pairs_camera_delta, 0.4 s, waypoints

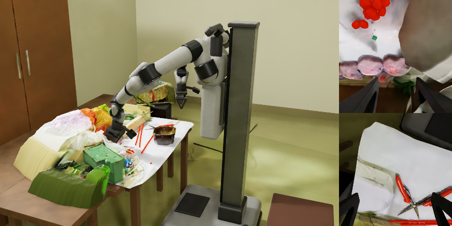R 70 -51 2162, 0 94 34, -1 34 -94, 89. L -290 154 1853, -23 88 41, -37 31 -88, 45. Camera 831, 0 -94 -34

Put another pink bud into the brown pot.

R: position x=+0 y=+0 z=+0 rotation rx=-0.1 ry=+0.0 rz=+0.0 grip=+1 | L: position x=-8 y=+31 z=+13 rotation rx=+0.1 ry=+0.3 rz=+0.0 grip=+1
